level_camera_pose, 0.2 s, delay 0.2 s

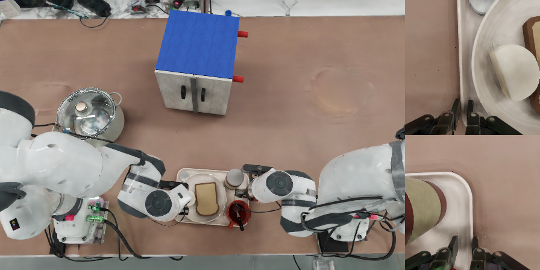R 180 1019 109, -9 100 1, 99 9 -7, 21. L -118 1019 50, 0 100 0, 100 0 -8, 11. Camera 1036, 0 94 35, 100 0 0
R545755277491600501599509493021 L471755262500600500600500492011

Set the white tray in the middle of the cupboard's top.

R545755277491600501599509493018 L471755262500600500600500492000
